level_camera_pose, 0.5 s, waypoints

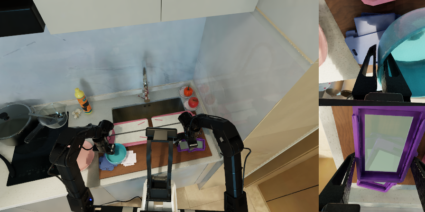R 181 991 436, -1 100 0, -18 0 98, 66. L -276 994 374, 0 100 -2, 100 0 -8, 4. Camera 1071, 1 82 57, 100 -1 0
R545748359499600500482500598066 L431748343500600498600500492004

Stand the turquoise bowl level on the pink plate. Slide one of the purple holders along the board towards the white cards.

R512748352499600500479500598052 L398748344500600499600500495000
